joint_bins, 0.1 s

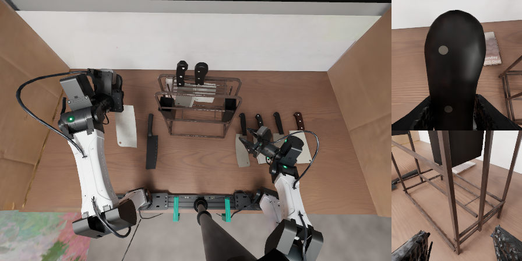R joints -18 53 17 7 -64 -26, 266 -184 184, 66 71 -23, 73 -68 1, 49. L joints 17 76 87 -53 17 15, 360 316 344, 77 -5 -64, -8 -100 -3, 34. Camera -8 39 895, 38 -1 -93, 0 -100 1

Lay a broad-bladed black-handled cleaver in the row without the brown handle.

128 129 129 128 128 128 139 128 132 124 128 126 130 0
